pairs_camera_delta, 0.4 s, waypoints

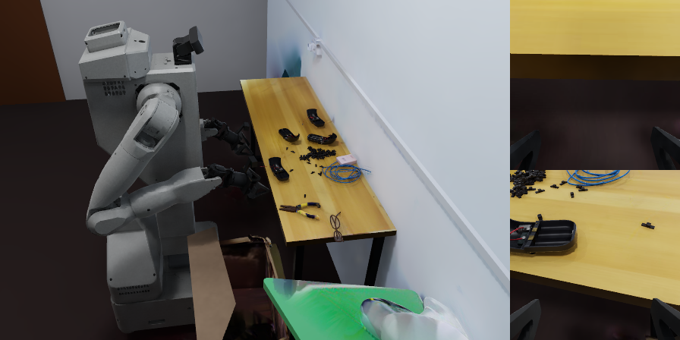R 28 57 1775, 84 18 52, 36 54 -76, 89. L -30 -104 2180, 77 45 45, 16 55 -82, 89. Camera 1090, 0 -83 -56

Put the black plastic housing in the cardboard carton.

R: position x=+14 y=-89 z=+21 rotation rx=+1.4 ry=-20.3 rz=-18.4
